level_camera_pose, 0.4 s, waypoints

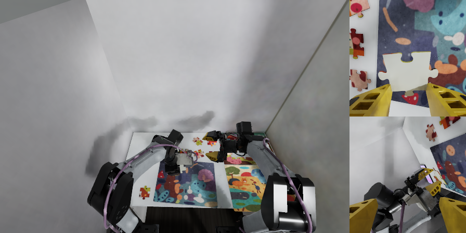R 134 614 408, -91 35 24, 22 86 -46, 80. L -13 729 367, 22 97 11, 6 10 -99, 44. Camera 821, -2 71 71, 100 3 0
R533654352409535524522586454080 L497682342522597511506510401044

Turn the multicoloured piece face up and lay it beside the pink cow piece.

R521650356405521521508585448081 L503666356576557533505545411033
